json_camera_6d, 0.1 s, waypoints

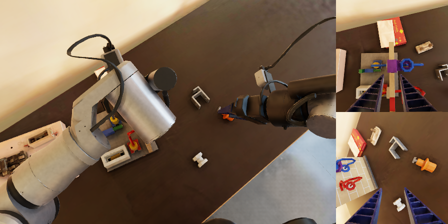R 170 4 718, -55 -1 83, 80 26 54, 45. L -105 -40 657, -21 -13 97, 91 -39 15, 33. Camera 810, 0 -35 -94
{"right": {"position": [0.170, 0.004, 0.718], "rotation": [0.216, -0.967, 0.136, 0.804, 0.255, 0.537], "gripper": 0.045}, "left": {"position": [-0.105, -0.040, 0.657], "rotation": [-0.360, -0.912, -0.198, 0.908, -0.391, 0.148], "gripper": 0.033}}

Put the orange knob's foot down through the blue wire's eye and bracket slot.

{"right": {"position": [0.182, 0.007, 0.732], "rotation": [0.099, -0.994, 0.051, 0.820, 0.111, 0.562], "gripper": 0.046}, "left": {"position": [-0.106, -0.041, 0.656], "rotation": [-0.366, -0.909, -0.198, 0.906, -0.396, 0.146], "gripper": 0.035}}
